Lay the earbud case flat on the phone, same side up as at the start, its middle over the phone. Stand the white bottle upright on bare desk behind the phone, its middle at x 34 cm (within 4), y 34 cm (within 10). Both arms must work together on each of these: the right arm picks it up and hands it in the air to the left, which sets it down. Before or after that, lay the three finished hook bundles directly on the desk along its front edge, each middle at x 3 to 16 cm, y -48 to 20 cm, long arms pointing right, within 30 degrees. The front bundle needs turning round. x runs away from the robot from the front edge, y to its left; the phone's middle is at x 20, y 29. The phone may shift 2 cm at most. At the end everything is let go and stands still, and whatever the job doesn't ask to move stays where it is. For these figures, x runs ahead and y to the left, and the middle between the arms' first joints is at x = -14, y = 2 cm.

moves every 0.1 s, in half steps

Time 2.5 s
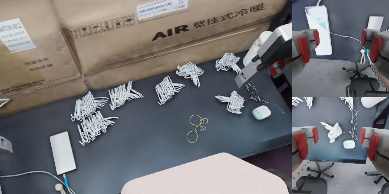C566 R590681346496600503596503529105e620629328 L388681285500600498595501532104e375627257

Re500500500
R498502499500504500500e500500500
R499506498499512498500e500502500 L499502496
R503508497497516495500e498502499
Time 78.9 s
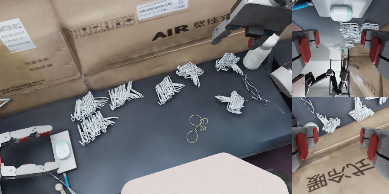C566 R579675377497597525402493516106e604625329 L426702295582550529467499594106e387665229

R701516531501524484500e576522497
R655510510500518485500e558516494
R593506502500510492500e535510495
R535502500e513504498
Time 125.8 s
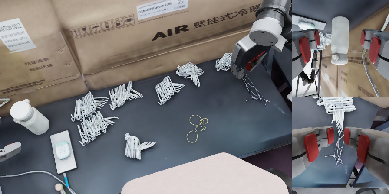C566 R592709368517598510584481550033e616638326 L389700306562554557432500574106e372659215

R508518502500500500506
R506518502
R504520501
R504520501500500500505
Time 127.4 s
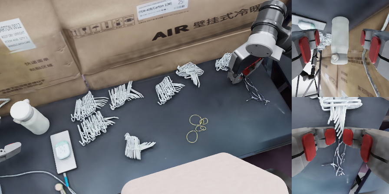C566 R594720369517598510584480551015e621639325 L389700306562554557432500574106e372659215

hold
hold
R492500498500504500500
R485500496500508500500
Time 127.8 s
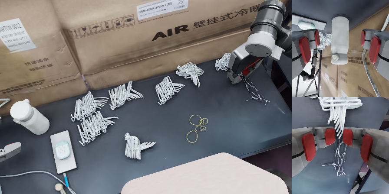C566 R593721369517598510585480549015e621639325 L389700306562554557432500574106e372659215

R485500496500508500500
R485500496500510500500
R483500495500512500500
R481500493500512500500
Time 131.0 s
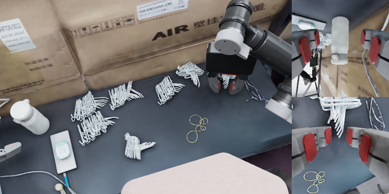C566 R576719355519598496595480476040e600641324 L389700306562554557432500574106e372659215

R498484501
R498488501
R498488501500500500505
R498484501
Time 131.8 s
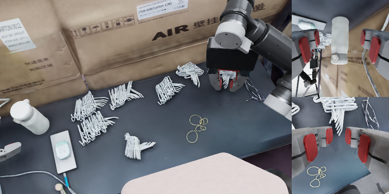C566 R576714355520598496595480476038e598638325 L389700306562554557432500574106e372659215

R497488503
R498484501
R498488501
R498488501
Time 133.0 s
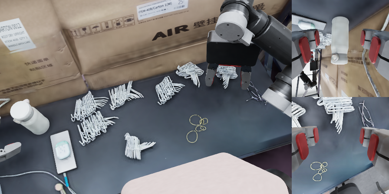C566 R575707355520598495595480476106e596634326 L389700306562554557432500574106e372659215

hold
hold
R500500500502502501500e502502499
R499500502502506501500e504504499
R499502502502512501500e502504499
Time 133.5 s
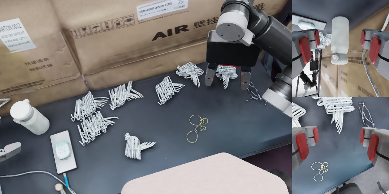C566 R574708355519598495594480473106e596634326 L389700306562554557432500574106e372659215

R499502504506518502500e504506499
R496502505507522504500e505510497
R496502505507526504500e505510497
R496502505508532502500e503508497
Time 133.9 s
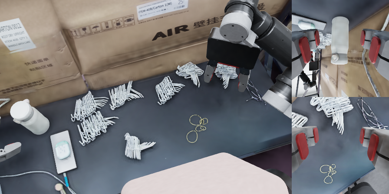C566 R573708356516599497588484456106e597636326 L389700306562554557432500574106e372659215

R498502508508536502500e505508497
R498502508509540505500e507512496
R497502510511544505500e508516494
R497502510510546507500e508516494
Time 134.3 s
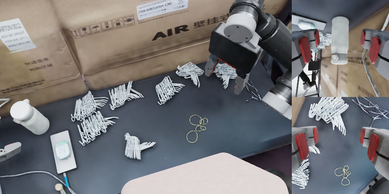C566 R573708358512599500570491430106e598638325 L389700306562554557432500574106e372659215

R497502510510548507500e508514494
R499502510508552507500e508514494
R501500511508554507500e508514494
R502500513510558507500e509516492
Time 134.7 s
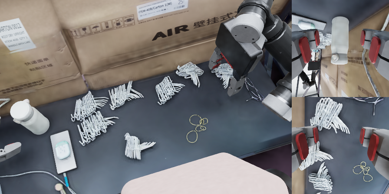C566 R572709361508600503537500407106e599641324 L389700306562554557432500574106e372659215

R502500513510558509500e510518493
R503500511509558511500e510518493
R505500512507560510500e509518492
R507500512507560510500e509516492
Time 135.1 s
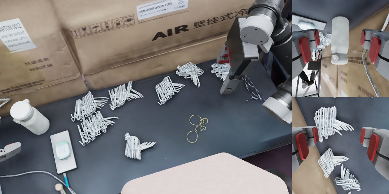C566 R573709363503600507498507400106e601644322 L389700306562554557432500574106e372659215

R507500512507558510500e509516492
R509500513507558510500e509516492
R509498511505558510500e509514492
R509498511505556512500e509512492
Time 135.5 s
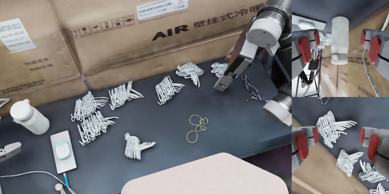C566 R575708366499599512451510414106e603648321 L389700306562554557432500574106e372659215

R511498512505554512500e509514492
R512498510505552510500e509512492
R512498510504548509500e508512494
R512498510504544509500e506510493
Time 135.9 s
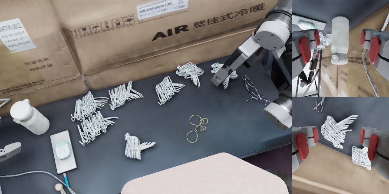C566 R577708368496599516421507439106e605650319 L389700306562554557432500574106e372659215

R510498507504542509500e506510493
R510498507502536509500e506510493
R510498507502532509500e506508495
R509498505502528507500e506508495
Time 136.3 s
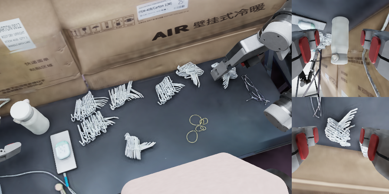C566 R579707370495598518409503459106e606651318 L389700306562554557432500574106e372659215

R508498502503520505500e504506495
R504498501501514504500e503504497
R502500501499510502500e502502499
Re500500500
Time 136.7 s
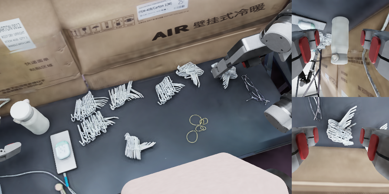C566 R580707370494598519405500470106e606652317 L389700306562554557432500574106e372659215

hold
hold
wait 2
R501506504
R500514506
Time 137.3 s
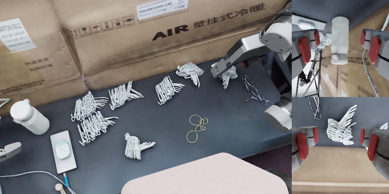C566 R580708371494598520404500471106e606653317 L389700306562554557432500574106e372659215

R499510504
R499512504
R498516506502502501500
R501510502
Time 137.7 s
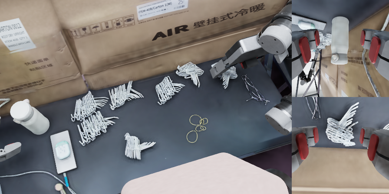C566 R580711371495598520404500471106e607654316 L389700306562554557432500574106e372659215

R499510502
R498514506
R501510502
R501512502
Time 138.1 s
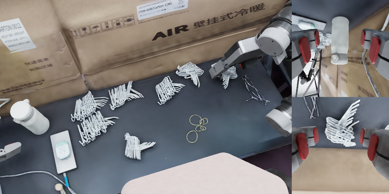C566 R580713372494598520404500472106e608655316 L389700306562554557432500574106e372659215

R499516504
R499510502
R499510502
R499512502
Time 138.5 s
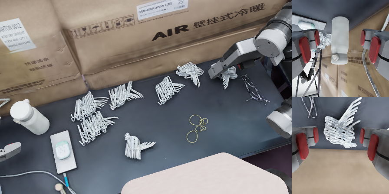C566 R579715373494598520404500472106e608656315 L389700306562554557432500574106e372659215

R500512500
R499510502
R499510502
R499510502
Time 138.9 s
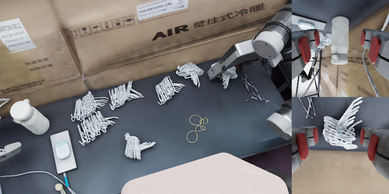C566 R579718373494598520404500472106e609657314 L389700306562554557432500574106e372659215

R502506501
R502504501
R499506502
R500504500500500500460
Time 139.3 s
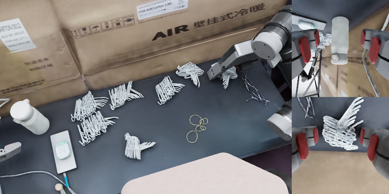C566 R579719374494598520404500472091e609657314 L389700306562554557432500574106e372659215

R500502500500500500460
R500500500500500500460
R500500500500500500460
R500500500500500500460
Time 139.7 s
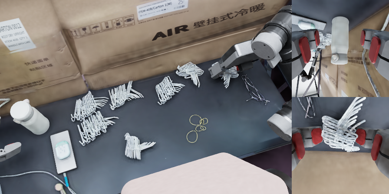C566 R579719374494598520404500472062e609657314 L389700306562554557432500574106e372659215

R500500500500500500460
R500500500500500500460
R500492500
R500484500
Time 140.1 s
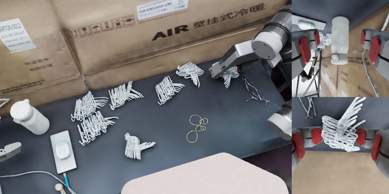C566 R580718374495598520404501472062e609657314 L389700306562554557432500574106e372659215

R499482502
R499482502
R500490500
hold
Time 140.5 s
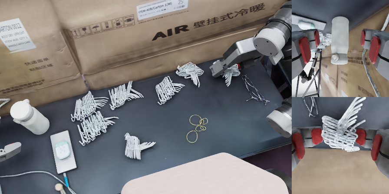C566 R580715374495598520404501471062e608655315 L389700306562554557432500574106e372659215

hold
hold
R499500498500498500490e500500500
R494500492498490499490e502500501
R492502485496480499490e504500501
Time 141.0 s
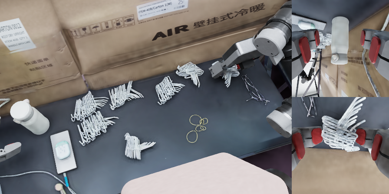C566 R579715373494598520405500469062e608655315 L389700306562554557432500574106e372659215

R488502478496472499490e504500499
R486502471497464497490e506500500
R483502466495456496490e508498502
R483502460494448498490e508496502
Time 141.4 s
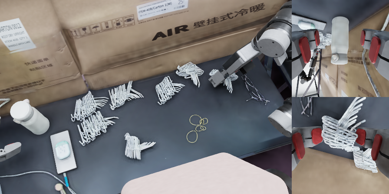C566 R575716366491599513420500440062e610655316 L389700306562554557432500574106e372659215

R482502453494442498490e510498501
R484502447494438498490e510496503
R485500444494434498490e510496503
R488500442494432500490e509494505
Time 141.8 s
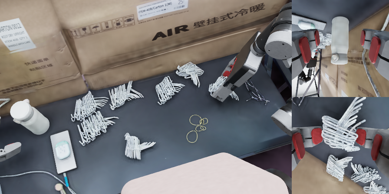C566 R572716356488599505451498413062e611654316 L389700306562554557432500574106e372659215

R490498441494430500490e509494505
R495496438493430502490e509494505
R497496439493428502490e512494503
R501496440494430505490e512496503
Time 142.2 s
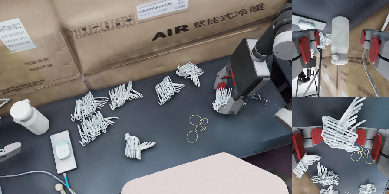C566 R571716341487599491509492401062e614653317 L389700306562554557432500574106e372659215

R505494441494432505490e510498501
R508494444494436505490e510496503
R509494448494440507490e510496503
R511494453494446507490e510498501
